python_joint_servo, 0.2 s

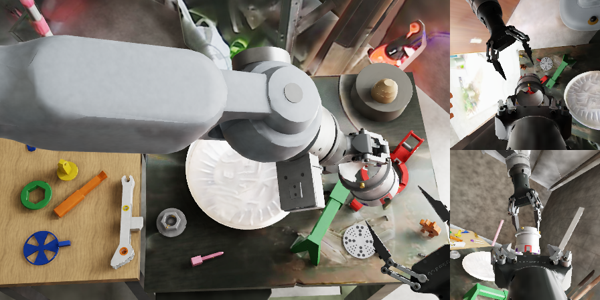R joints -108 69 43 126 5 20 -30, 373 -154 234, 80 59 9, 51 -76 40, 85. L joints -55 -64 91 -113 -11 -1 35, 419 -104 260, 22 -50 -84, -2 85 -52, 66. Camera 92 60 959, 43 4 -90, 8 -100 0
right.servo_j([-1.884, 1.207, 0.745, 2.205, 0.091, 0.352, -0.527])
right.gripper.move(0.085)
left.servo_j([-0.956, -1.109, 1.587, -1.967, -0.191, -0.025, 0.615])
left.gripper.move(0.066)

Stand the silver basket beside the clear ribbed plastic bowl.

right.gripper.move(0.083)
left.servo_j([-0.951, -1.109, 1.579, -1.972, -0.198, -0.018, 0.606])
left.gripper.move(0.024)
